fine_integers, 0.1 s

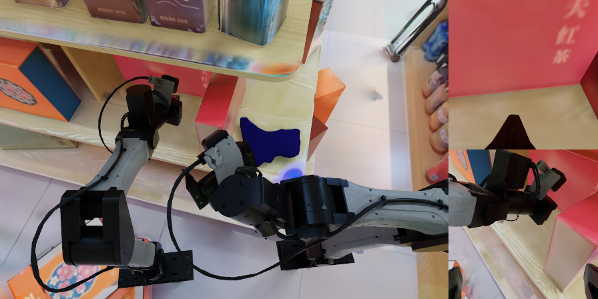R 149 48 617, 77 52 -36, 57 -82 1, 91. L 445 131 448, 81 -39 -44, -44 -90 0, 0. Camera -89 25 1103, 47 -3 -88, -10 -100 -2
14942,4801,61713,-22455,-7086,-15430,9062,44550,13051,44805,24150,-5559,15151,0

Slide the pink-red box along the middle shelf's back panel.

14957,4784,61741,-22456,-7073,-15445,9094,41082,15159,44612,24747,-5276,14491,0
